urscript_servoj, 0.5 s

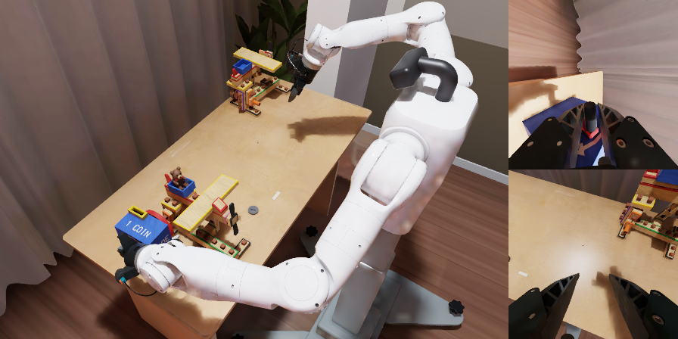R joints 20 -24 -28 -103 120 54 -26, 480 -261 212, 35 13 -93, 33 -94 0, 49. L joints 80 -28 -80 -67 -152 19 26, 541 538 132, 82 -5 -57, 57 -2 82, 18. Camera -79 816 1036, 39 -58 -71, -83 -56 0
servoj([0.3570, -0.4269, -0.4915, -1.7984, 2.1010, 0.9359, -0.4576]) # right
rq_move(101) # right
servoj([1.3936, -0.4861, -1.3972, -1.1631, -2.6488, 0.3277, 0.4500]) # left
rq_move(199) # left

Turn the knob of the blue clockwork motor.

rq_move(98) # right
servoj([1.4280, -0.4701, -1.4181, -1.1841, -2.6618, 0.3195, 0.4348]) # left
rq_move(220) # left
